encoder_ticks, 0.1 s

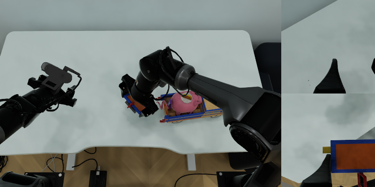R joints 45 112 -82 15 57 85, 251 22 192, -10 27 -96, -75 -66 -11, 81. L joints -11 73 -27 32 4 -14, 306 248 224, 70 -13 -70, -40 -89 -23, 60. Camera -3 6 854, 40 -1 -92, 0 -100 1
2554,3324,1114,2216,2701,3018,81,1919,2873,1743,2411,2095,1884,60

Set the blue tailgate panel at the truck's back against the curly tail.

2537,3226,1237,2322,2635,3039,40,1859,2867,1769,2430,2009,1894,59
